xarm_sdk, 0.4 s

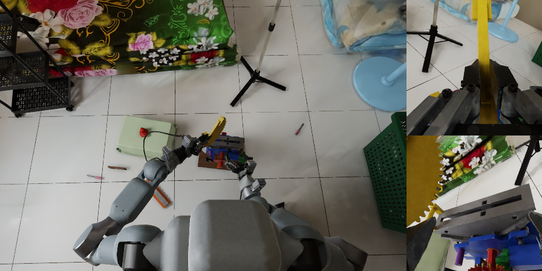R 402 -99 271, 91 25 -33, 8 -88 -47, 100. L 458 20 336, 60 -78 -20, -72 -63 30, 11. Camera 59 51 1515, 32 0 -95, 0 -100 0
right.set_servo_cartesian([401.5, -99.2, 271.4, -124.6, -55.1, -44.9])
right.set_gripper_position(837)
left.set_servo_cartesian([458.0, 20.0, 335.9, 123.7, -68.7, 5.7])
left.set_gripper_position(92)

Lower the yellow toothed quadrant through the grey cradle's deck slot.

right.set_servo_cartesian([400.2, -95.4, 265.4, -124.5, -55.1, -44.8])
right.set_gripper_position(847)
left.set_servo_cartesian([469.9, 0.0, 368.7, 179.9, -62.2, -70.3])
left.set_gripper_position(0)
